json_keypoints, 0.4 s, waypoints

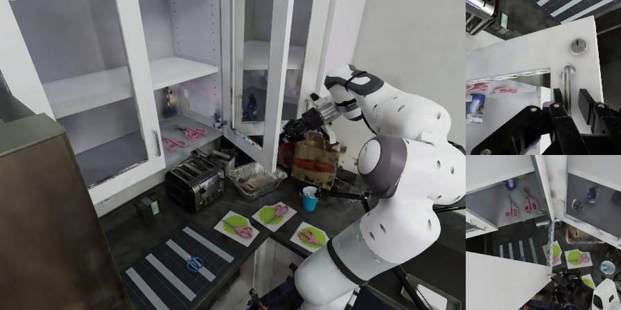R 421 -160 578, 38 72 -58, -89 46 0, 24. Camera -211 460 1067, 71 -46 -54, -55 -84 0
{"arm": {"points": [374.9, -247.0, 647.2, 440.2, -170.7, 577.9, 401.0, -150.2, 577.7]}}

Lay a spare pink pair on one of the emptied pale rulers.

{"arm": {"points": [348.0, -255.2, 658.0, 413.2, -190.2, 578.0, 376.2, -166.7, 579.0]}}
